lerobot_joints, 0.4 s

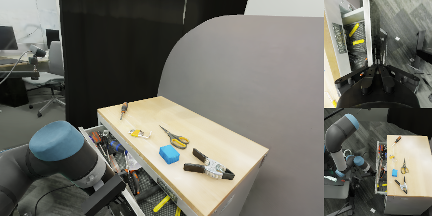R joints -213 -51 145 -206 -77 59, 457 -68 -61, 42 0 -91, -91 -1 -42, 1. Camera 318 -375 390, 61 68 -41, 77 -64 9
{"j1.pos": -212.7, "j2.pos": -51.0, "j3.pos": 144.9, "j4.pos": -205.5, "j5.pos": -76.9, "j6.pos": 59.2, "grip.pos": 2}

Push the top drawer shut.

{"j1.pos": -211.9, "j2.pos": -47.0, "j3.pos": 142.5, "j4.pos": -212.2, "j5.pos": -74.4, "j6.pos": 60.8, "grip.pos": 0}
